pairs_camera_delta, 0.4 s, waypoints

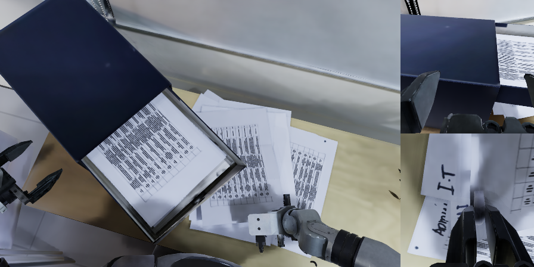R 179 210 862, -16 17 97, -8 -98 16, 9. L -302 48 660, 64 -60 47, 75 63 -22, 81. Camera 957, 0 -31 -95

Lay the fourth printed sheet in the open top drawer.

R: position x=+7 y=-3 z=-3 rotation rx=+0.2 ry=+0.2 rz=+0.1 grip=-9 | L: position x=+0 y=-1 z=+0 rotation rx=-0.6 ry=-0.4 rz=+0.1 grip=-1
